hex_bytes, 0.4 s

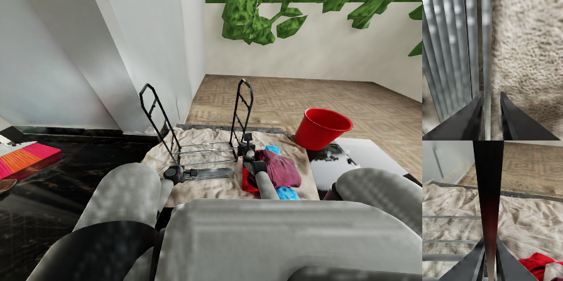R 195 553 520, -12 33 94, 99 -1 14, 11. L -189 722 357, -2 100 9, 10 9 -99, 19. Base. Camera 758, 0 71 70, 100 -1 0

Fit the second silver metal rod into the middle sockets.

800800800800800800FFF8157F98667E280B819C6F800800800
